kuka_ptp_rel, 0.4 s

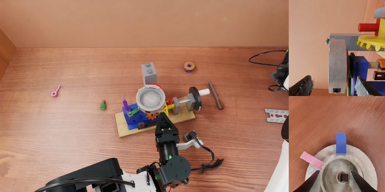R joints -21 144 108 -15 23 26, 548 -532 36, 41 -58 -71, -82 -57 -1, 33. L joints -66 110 36 68 -74 85, 297 -3 168, 99 16 -2, -2 0 -100, 49. Camera 54 8 754, 49 8 -87, 5 -100 -6

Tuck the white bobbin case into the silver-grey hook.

R: PTP_REL {A1 -0.06, A2 -0.04, A3 -0.06, A4 0.00, A5 -0.06, A6 -0.06}
R: GRIP(32.8)
L: GRIP(50.3)
